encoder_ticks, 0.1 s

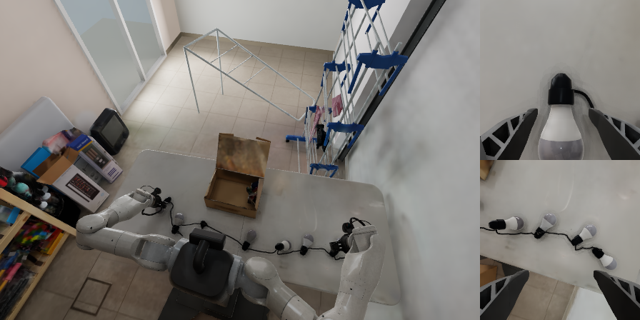R joints -40 38 43 -101 40 49 76, 226 -536 370, 21 2 -98, 37 -93 6, 78. L joints 79 7 -41 -99 -82 27 -7, 346 458 64, 39 -11 -91, -24 -97 1, 63. Camera -139 -166 1412, 56 14 -82, 24 -97 0
1589,2482,2539,897,2506,2609,2912,78,2942,2125,1579,916,1111,2352,1970,63

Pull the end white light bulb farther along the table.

1589,2482,2539,897,2506,2609,2912,79,2945,2100,1576,933,1126,2355,1975,62
